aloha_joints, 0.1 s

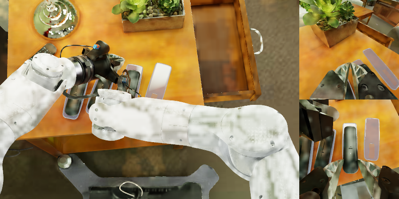R joints -29 -87 -15 -67 136 -3 -65, 438 59 48, 34 -5 -94, -21 -98 -2, 42. L joints 40 -63 -6 -45 -60 9 -26, 575 72 56, 43 -59 -68, -71 -69 15, 2. Camera 142 -6 1099, 29 -1 -96, -2 -100 0
[0.696, -1.103, -0.113, -0.779, -1.049, 0.165, -0.454, 0.01, -0.501, -1.510, -0.259, -1.178, 2.378, -0.056, -1.132, 0.39]

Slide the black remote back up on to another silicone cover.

[0.705, -0.977, -0.126, -0.809, -1.041, 0.086, -0.501, 0.02, -0.546, -1.552, -0.334, -1.147, 2.266, -0.175, -1.113, 0.00]
